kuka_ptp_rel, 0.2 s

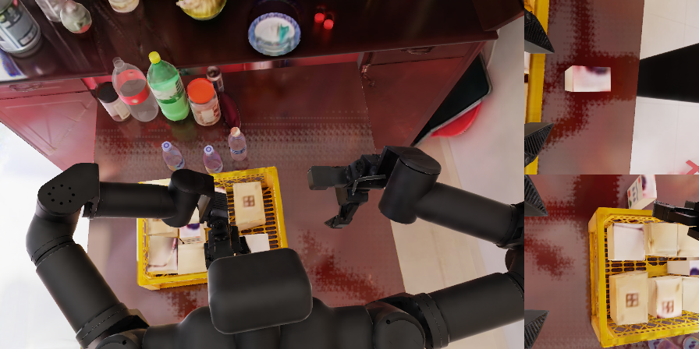R joints 73 -101 -83 -144 -45 58 55, 312 -189 305, 0 34 -94, 100 0 0, 96. L joints 79 145 54 -119 12 -12 -62, 185 68 167, -46 -4 -89, -8 100 0, 75. Camera 17 -20 1313, 37 -2 -93, -9 -100 -2

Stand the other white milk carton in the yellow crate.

R: GRIP(95.3)
L: PTP_REL {A1 1.60, A2 1.85, A3 0.07, A4 -5.89, A5 0.50, A6 7.74, A7 2.05}
L: GRIP(75.2)
